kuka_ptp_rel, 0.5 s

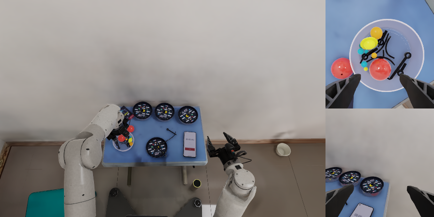R joints -92 -81 123 -128 -5 49 53, 453 -302 245, 93 27 -27, 28 -96 1, 82. L joints -22 -83 79 -63 -54 -22 -46, 526 200 63, 0 -1 -100, -80 60 0, 61. Camera 59 -31 1197, 50 -1 -87, 2 -100 2

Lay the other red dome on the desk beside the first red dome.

L: PTP_REL {A1 4.23, A2 -0.18, A3 0.03, A4 2.33, A5 -1.99, A6 3.39, A7 1.10}
L: GRIP(45.2)
